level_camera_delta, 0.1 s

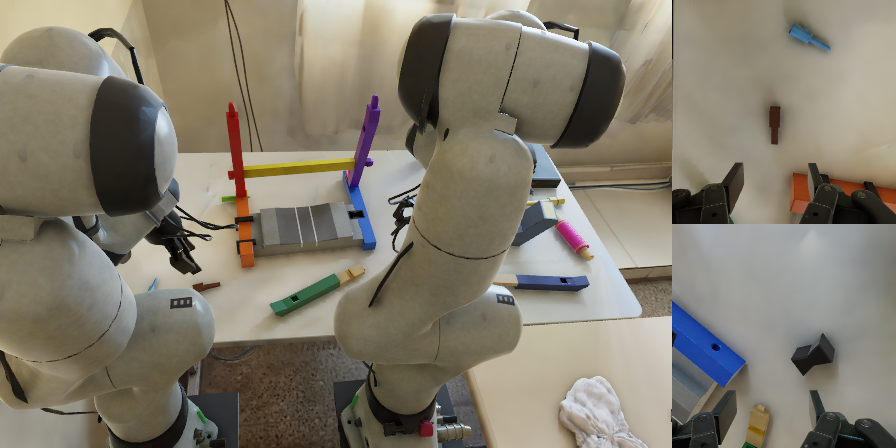R 220 847 719, -39 92 2, 70 31 -65, 63. L -247 815 621, 29 95 13, -40 0 92, 58. Camera 922, 5 74 67, 100 -7 0

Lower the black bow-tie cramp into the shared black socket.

R509505512495515507499 L490532490502506493501
